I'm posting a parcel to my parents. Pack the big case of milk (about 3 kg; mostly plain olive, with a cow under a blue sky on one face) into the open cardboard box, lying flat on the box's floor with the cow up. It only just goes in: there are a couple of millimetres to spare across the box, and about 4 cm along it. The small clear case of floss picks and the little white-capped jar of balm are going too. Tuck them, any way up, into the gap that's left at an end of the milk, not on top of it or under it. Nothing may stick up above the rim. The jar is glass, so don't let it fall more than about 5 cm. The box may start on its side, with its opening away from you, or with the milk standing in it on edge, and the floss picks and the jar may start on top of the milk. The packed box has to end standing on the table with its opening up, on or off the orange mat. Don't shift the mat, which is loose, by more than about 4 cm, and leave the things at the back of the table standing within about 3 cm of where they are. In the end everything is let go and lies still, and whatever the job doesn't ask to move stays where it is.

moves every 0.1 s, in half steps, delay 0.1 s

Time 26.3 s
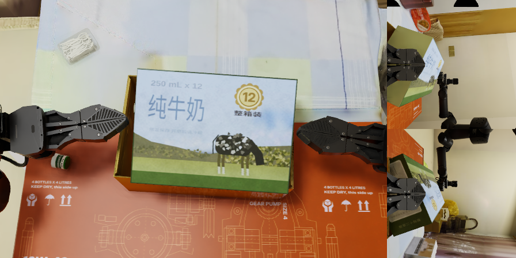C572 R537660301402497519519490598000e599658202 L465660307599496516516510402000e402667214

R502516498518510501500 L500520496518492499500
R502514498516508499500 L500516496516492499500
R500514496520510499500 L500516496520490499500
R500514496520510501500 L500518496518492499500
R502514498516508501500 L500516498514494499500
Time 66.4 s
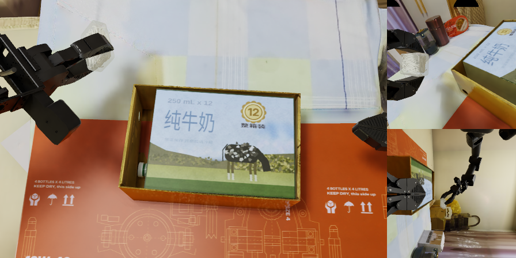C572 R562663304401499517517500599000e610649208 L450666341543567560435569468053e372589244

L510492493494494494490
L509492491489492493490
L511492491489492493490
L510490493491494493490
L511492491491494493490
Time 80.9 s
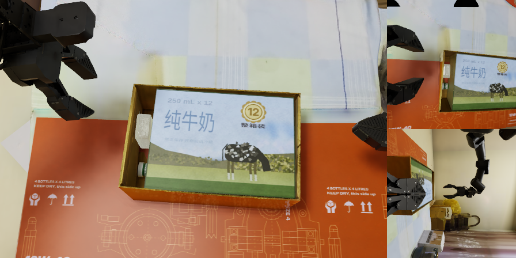C572 R562663304401499517517500599000e610649208 L447666320526597499500499400062e385573257

hold
hold
hold
hold
hold
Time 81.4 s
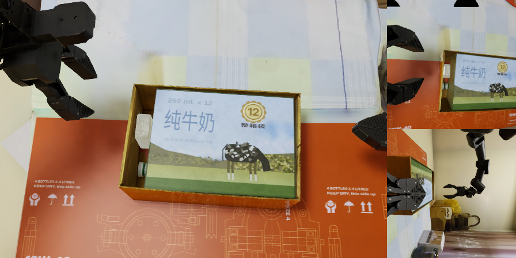C572 R562663304401499517517500599000e610649208 L447666320526597499500499400062e385573257

done
